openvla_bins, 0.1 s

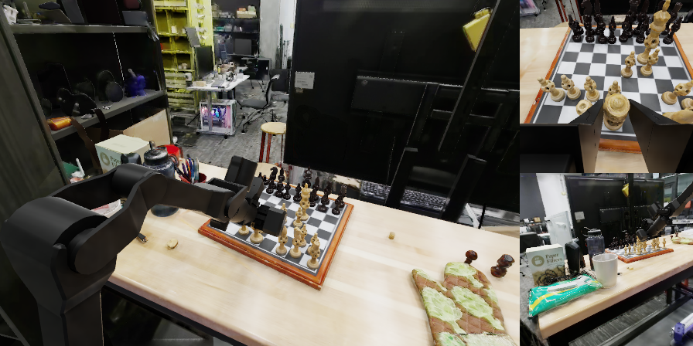R -10 113 681, 30 24 92, 90 24 -36, 25. Camera 541, 4 -87 -49

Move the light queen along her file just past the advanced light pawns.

128 122 124 128 128 128 53
